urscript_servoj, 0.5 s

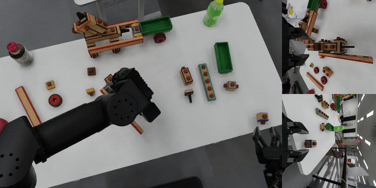R joints 16 -60 64 -82 -52 -63 -45, 264 -441 48, 93 -24 -28, -25 -97 -1, 49. L joints -84 21 -107 -91 -33 19 -79, 536 60 200, 43 25 -87, -49 87 1, 49. Camera 239 46 1045, 27 -7 -96, -25 -97 0
servoj([0.2832, -1.0557, 1.1124, -1.4258, -0.9018, -1.0941, -0.7775]) # right
rq_move(137) # right
servoj([-1.4702, 0.3731, -1.8614, -1.5936, -0.5760, 0.3229, -1.3738]) # left
rq_move(138) # left

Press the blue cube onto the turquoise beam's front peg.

servoj([0.2698, -0.9925, 1.1027, -1.3303, -0.9170, -1.1179, -0.7493]) # right
rq_move(136) # right
servoj([-1.4720, 0.3764, -1.8585, -1.6047, -0.5810, 0.3274, -1.3787]) # left
rq_move(136) # left
